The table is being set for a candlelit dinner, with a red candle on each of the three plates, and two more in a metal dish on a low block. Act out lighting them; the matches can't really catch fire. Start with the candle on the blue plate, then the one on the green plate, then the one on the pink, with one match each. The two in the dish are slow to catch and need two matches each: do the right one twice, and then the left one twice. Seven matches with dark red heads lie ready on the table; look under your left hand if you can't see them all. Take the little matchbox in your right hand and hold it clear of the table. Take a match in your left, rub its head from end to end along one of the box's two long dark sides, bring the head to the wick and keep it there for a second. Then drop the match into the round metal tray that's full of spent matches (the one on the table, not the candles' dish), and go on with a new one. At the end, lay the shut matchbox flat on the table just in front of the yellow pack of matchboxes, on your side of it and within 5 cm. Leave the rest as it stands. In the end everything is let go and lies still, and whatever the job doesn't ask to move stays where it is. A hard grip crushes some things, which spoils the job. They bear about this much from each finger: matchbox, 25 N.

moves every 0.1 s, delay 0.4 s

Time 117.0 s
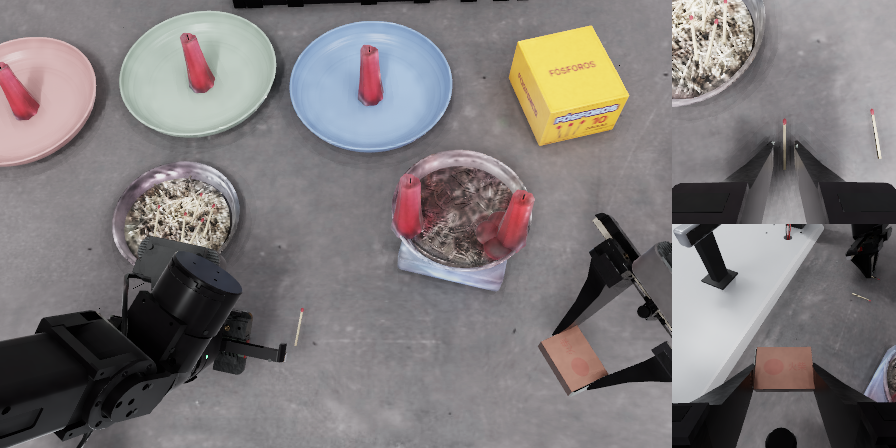C563 R540647291430565469460500591048 L460676312512586549598499478019

L500502497
L500502498
L500502498499500501480
L500502498499500501480
L499502497498500501492
L498501497
R496500502 L498496498499501500500
R492500504 L498492498499503500500
R484500508 L501484499500506500500
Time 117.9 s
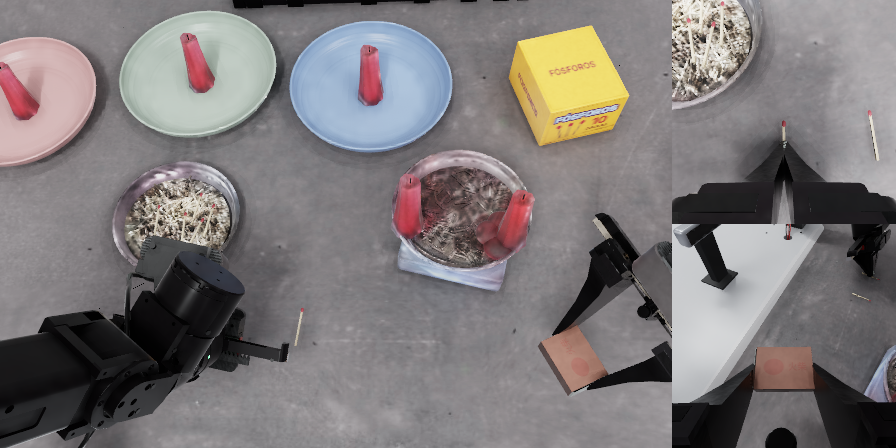C563 R540647291430565469460500591048 L460676312512586549597499478000

R479500511 L505476502502508499500
R476499513 L515470500503508499500
R475499514 L522469495502508499500
R477499513 L528472491502508499500
R480499511 L529475490502507499500
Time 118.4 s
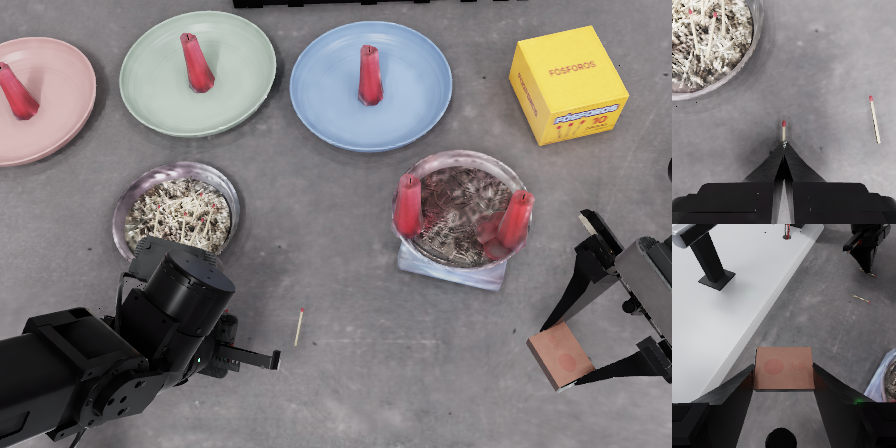C563 R536647293431565468459501591048 L459673310512588545596500473000

R483499509 L530477490502506499500
R485499508 L531477490503505499500
R487499507 L532479489503505498500
R489498507 L532480489503506498500
R490498507 L533480489502506498500
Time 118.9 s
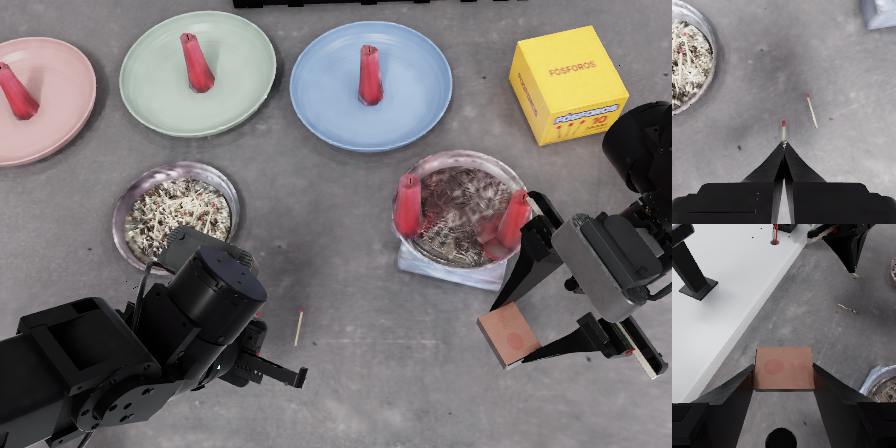C563 R527647297431565468459501591048 L470663305519588543591500459001

R490498506 L534480489502506498500
R489499505 L534481489502506498500
R489499506 L534481490503506498500
R489498506 L531483492503506498500
R490498506 L528484494503505498500
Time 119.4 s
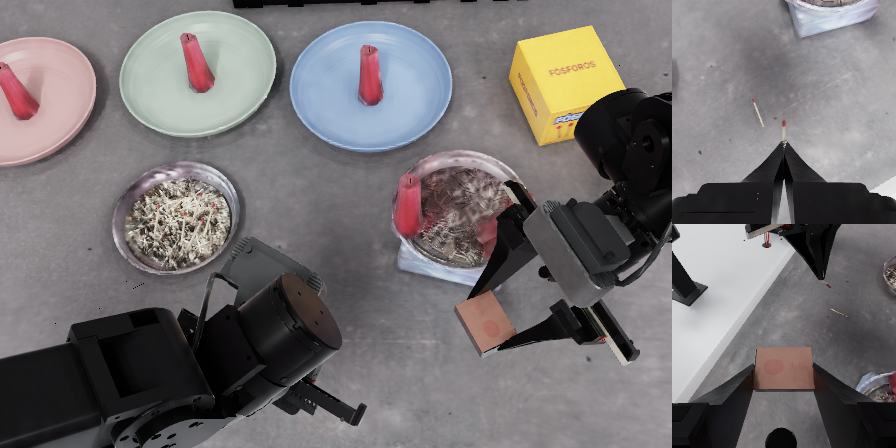C563 R523647300431566468459502591048 L482656298523589540586501449001

R493498504 L524486496502506498500
R495499503 L522487497502506497500
R497499502 L520489499502507497500
R497499502 L519490499501508497500
R497498502 L518490500501508497500
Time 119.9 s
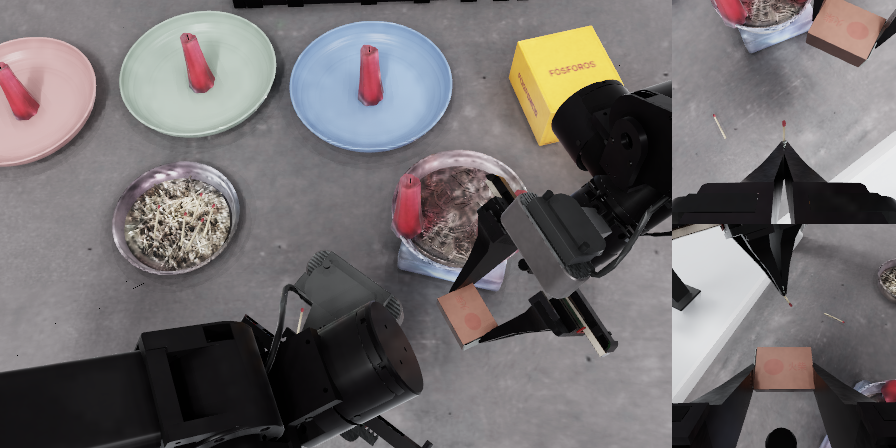C563 R519647302431566468460502591048 L497650291528589537579501439001

R497498502 L517490501502508497500
R498499502 L516492503502507497500
L516492504502506497500
L516492505502504497500
L515492506502502497500
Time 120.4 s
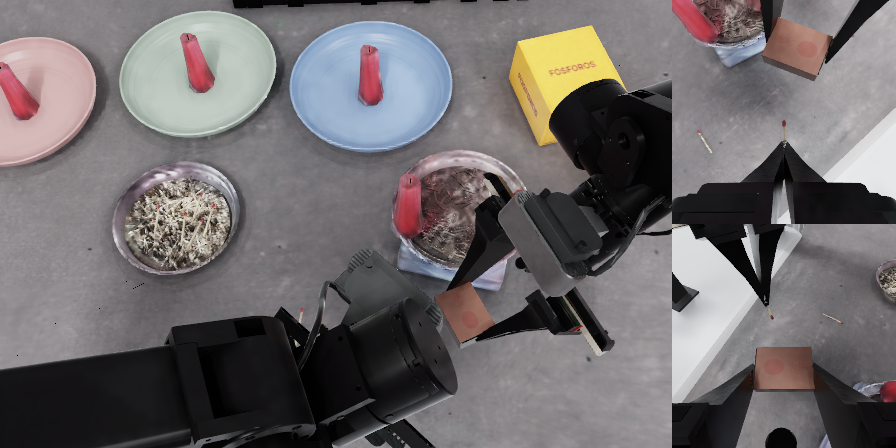C563 R518647302431565469460501592048 L503649289532589534572501430001

L512492505502501496500
L512492505501500496500
L513492506501500496500
L512493506502500497500
L509493504502500497500
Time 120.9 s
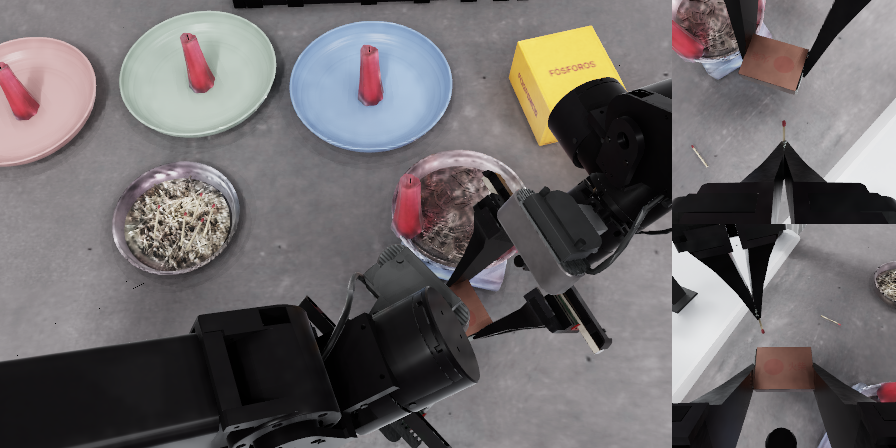C563 R518647302430565469460501592048 L507648290533589532567501426001

L507493504502500497500
L507492503502500497500
L507492503502500497500
L507493503502500497500
L505495503502500497500
